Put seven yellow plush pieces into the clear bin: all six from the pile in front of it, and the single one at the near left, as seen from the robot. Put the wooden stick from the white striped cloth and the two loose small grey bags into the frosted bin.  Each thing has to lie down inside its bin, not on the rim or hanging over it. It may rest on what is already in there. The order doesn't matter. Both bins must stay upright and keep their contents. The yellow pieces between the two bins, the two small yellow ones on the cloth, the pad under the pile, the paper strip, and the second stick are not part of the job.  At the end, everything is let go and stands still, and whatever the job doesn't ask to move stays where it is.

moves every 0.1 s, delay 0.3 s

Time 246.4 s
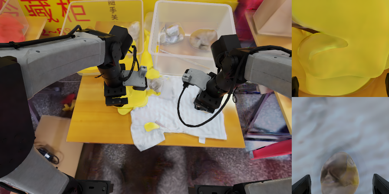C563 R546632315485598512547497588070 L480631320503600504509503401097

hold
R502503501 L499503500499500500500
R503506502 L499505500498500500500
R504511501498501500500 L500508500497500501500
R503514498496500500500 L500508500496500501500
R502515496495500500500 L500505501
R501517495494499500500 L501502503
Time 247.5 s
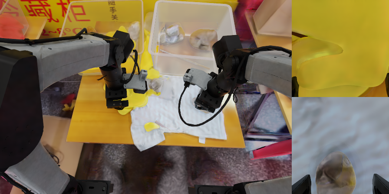C563 R547633316485598512547497588070 L480636319501600499509499400097

R500516495494500500500 L500502502499500500500
R500514495495500500500 L500502502
R500511496496500500500 L500501502
R500510497496500500500 L500501502
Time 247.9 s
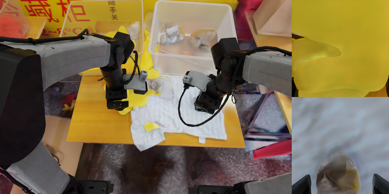C563 R548635315485599509547500588070 L480637319501600497509497400097

R500510497496500500495 L500501502499500500495
R500510497496500500495 L500501502499500500495
R500509497497500500492 L500501502499500500492
R500507498498500500492 L500501502500500500492
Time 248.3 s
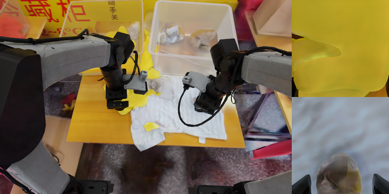C563 R548636315485599508547500588070 L480637319501600497509497400096

R500504499499500500492 L500501501500500500492
R500503499499500500492 L499501500499500500492
R500502499499500500492 L499501499499500500495
R500501499499500500492 L500501500499500500495
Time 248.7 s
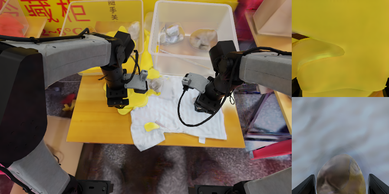C563 R548638314485599505547502588059 L480637319501600498509498400088

R500501499499500500492 L500501500499500500506
R500501499499500500492
R500501498499500500492
R500501499499500500492
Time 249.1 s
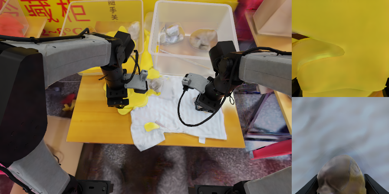C563 R548638314485599505548502588048 L480637320501600498509498400088

R500501499499500500492
R500501499500500500495
R499500500500500500495
R499501499499500500506
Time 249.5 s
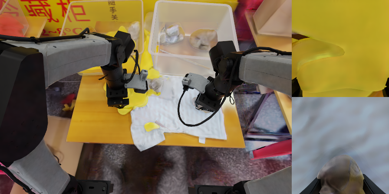C563 R548638314485599505548502588043 L480637320501600498509498400088

R500501499
hold
hold
R499498501501500500500 L500498500500500499500
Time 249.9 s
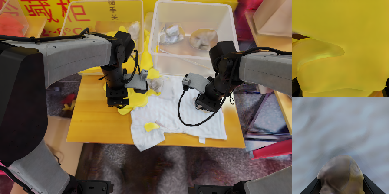C563 R548638314485599505548502588043 L480637320501600498509498400088

R499495502502500500500 L500496501501500499500
R499491503503500500500 L500492502502500498500
R499487504505499500500 L501488503504500498500
R499477506506499500500 L501477501505501498500
R499467506506500500500 L501466500507501497500
R499449511508500501500 L500447501511502496500
R498433522512500501500 L500430503515504495500
R497424530515500501500 L499422508517505495500
R497424531514500501500 L498420514519506496500
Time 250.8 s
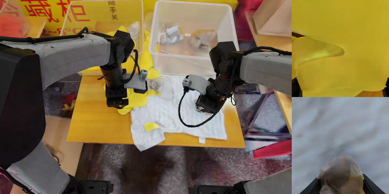C563 R548637312485599501548506588043 L480634318501600498509497400088

R497428532513500501500 L494423519519507497500
R497430533512499501500 L490425521518507498500
R496439535511499501500 L484431526517507500500
R496450536508500501500 L481436529516506501500
